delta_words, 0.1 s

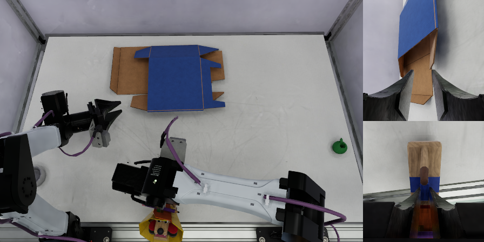R -44 751 143, 4 93 36, 99 1 -15, 12. L -209 771 404, 92 22 34, -1 85 -53, 28. Camera 869, -1 91 42, 100 1 0

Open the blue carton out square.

R right 9 up 1 away 18 tipaway 7 cw 4 tipright 2 close 12 L right 8 down 17 away 3 tipaway 2 open 1
